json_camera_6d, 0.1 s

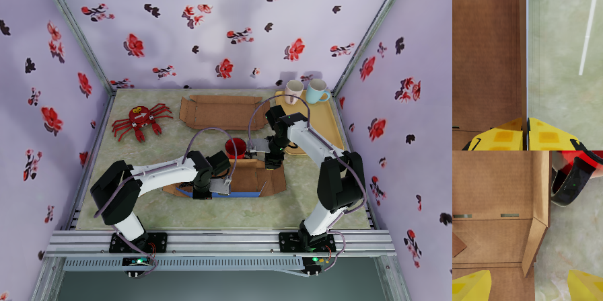R 160 31 969, -21 48 85, -1 -87 49, 57. L -83 161 945, -1 48 88, 1 88 -48, 2. Camera 949, 1 -51 -86
{"right": {"position": [0.160, 0.031, 0.969], "rotation": [-0.977, -0.099, -0.188, -0.006, -0.871, 0.491], "gripper": 0.057}, "left": {"position": [-0.083, 0.161, 0.945], "rotation": [1.000, -0.003, 0.014, 0.009, 0.877, -0.480], "gripper": 0.002}}

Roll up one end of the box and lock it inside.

{"right": {"position": [0.160, 0.042, 0.981], "rotation": [-0.977, -0.105, -0.185, -0.007, -0.854, 0.520], "gripper": 0.058}, "left": {"position": [-0.086, 0.170, 0.955], "rotation": [0.999, 0.001, 0.032, 0.015, 0.870, -0.492], "gripper": 0.000}}
